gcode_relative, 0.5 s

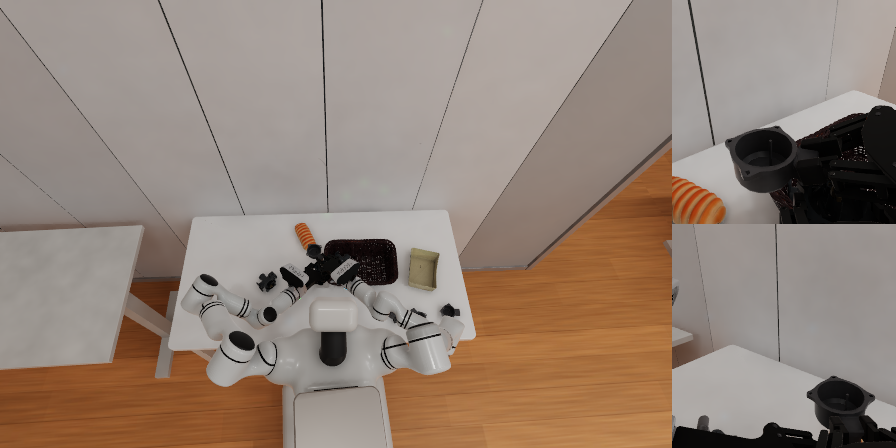R 401 20 205, 73 58 -37, 63 -78 1, 20. L 375 19 168, 68 -56 -46, -64 -77 0, 54. Camera -190 -2 1444, 51 -3 -86, -5 -100 0

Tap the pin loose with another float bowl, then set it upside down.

T1 G91 G1 X-16.8 Y-18.9 Z-1.3 A0.0 B0.0 C0.0 S0.0
T2 G91 G1 X-0.8 Y-1.0 Z0.2 A0.0 B0.0 C0.0 S12.8
